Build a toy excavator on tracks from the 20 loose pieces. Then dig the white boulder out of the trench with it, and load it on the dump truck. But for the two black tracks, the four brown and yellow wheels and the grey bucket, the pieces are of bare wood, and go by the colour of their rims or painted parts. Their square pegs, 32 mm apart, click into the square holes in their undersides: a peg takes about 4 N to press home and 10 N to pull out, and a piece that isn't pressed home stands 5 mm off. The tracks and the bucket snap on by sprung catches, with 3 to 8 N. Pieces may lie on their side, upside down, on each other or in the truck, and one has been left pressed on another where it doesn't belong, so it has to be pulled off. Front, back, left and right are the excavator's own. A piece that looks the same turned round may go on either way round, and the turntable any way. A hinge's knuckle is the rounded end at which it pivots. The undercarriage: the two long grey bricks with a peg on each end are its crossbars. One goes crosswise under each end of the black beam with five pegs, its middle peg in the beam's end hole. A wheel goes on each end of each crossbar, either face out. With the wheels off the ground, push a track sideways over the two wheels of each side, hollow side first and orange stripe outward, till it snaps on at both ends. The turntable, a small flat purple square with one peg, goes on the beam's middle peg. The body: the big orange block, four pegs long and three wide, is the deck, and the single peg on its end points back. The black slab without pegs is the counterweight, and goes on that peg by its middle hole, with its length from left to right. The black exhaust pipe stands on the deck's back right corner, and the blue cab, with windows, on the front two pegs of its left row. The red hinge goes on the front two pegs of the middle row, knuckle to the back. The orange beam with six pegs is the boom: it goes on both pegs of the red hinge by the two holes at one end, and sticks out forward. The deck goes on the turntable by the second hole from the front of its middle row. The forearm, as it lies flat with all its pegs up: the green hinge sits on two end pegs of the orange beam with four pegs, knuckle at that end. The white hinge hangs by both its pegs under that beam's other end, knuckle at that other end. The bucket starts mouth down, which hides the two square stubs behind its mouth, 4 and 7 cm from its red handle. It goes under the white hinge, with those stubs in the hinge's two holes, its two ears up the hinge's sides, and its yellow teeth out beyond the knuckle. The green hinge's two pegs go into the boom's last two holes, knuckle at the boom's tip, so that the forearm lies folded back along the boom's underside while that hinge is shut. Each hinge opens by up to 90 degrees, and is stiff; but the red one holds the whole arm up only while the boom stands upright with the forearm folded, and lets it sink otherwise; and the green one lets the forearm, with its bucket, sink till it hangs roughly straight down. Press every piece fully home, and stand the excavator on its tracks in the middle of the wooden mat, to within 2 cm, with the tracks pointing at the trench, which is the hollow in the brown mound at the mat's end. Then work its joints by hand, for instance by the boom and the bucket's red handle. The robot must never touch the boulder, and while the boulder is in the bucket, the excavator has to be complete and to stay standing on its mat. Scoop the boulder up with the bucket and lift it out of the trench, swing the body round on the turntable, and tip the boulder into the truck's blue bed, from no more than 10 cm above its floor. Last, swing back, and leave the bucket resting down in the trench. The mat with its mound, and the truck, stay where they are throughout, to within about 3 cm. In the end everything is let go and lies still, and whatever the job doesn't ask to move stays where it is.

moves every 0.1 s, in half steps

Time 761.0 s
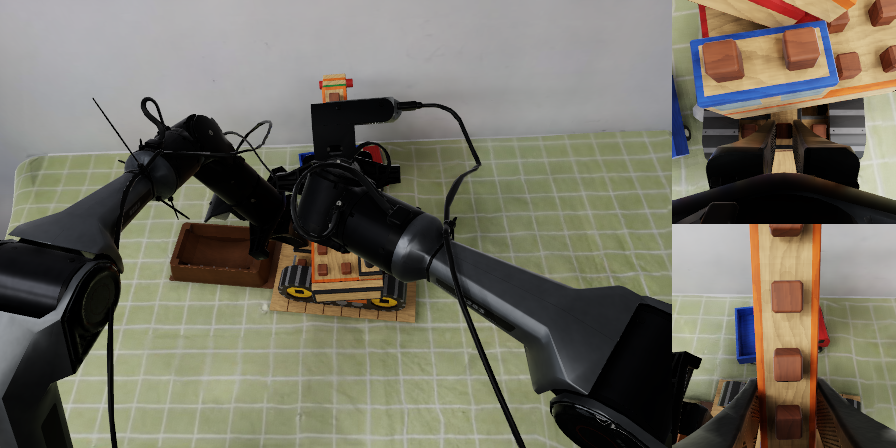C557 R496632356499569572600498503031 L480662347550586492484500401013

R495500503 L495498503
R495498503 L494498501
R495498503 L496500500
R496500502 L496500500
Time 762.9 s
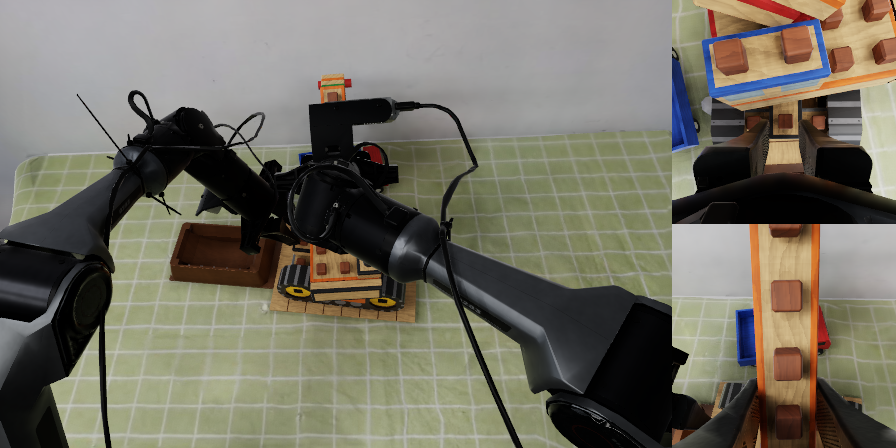C557 R495632357499569573600498503031 L477658348550587495484503401024

R497500499500496500500 L476458505509494500500
R497502499500494500500 L473460508507494501500
R496502497500488500500 L459458512515500500500
R495500498498484501500 L448452516524504500500
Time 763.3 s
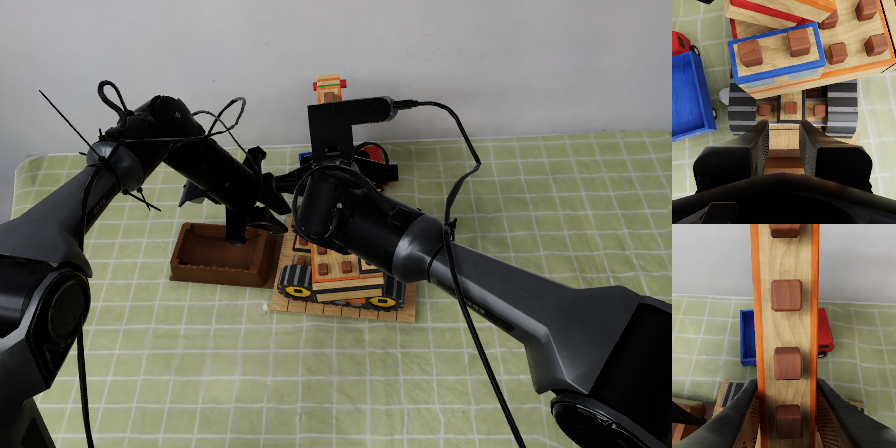C557 R495632357497568573600498506031 L474652349550587500486508401024

R491500495498476501500 L434450511533514500500
R490500493498470501500 L430456502538520502500
R488500493498466501500 L429462495542522505500
R487500491497464499500 L431464495544522504500
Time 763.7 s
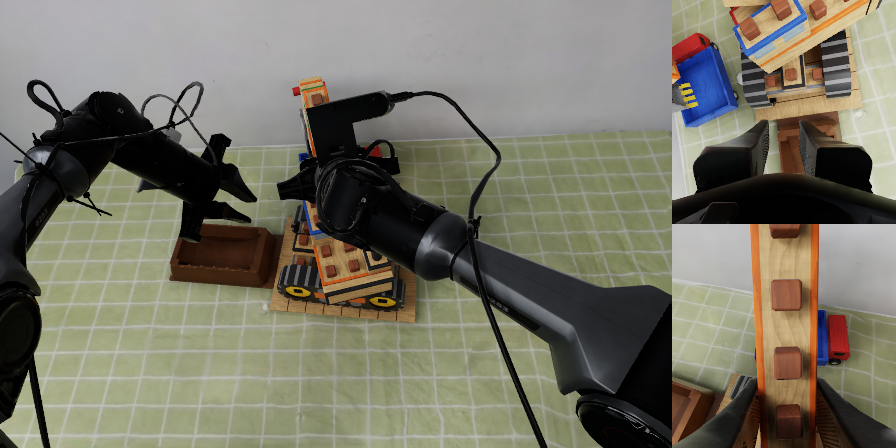C557 R492632357484568571597498524031 L461643349550586512475528407024

R487500491497464499500 L435464493545522506500
R489500490497464499500 L434464491545522507500
R490500489498464501500 L437468488545520512500
R490500489498466501500 L438470485544520515500
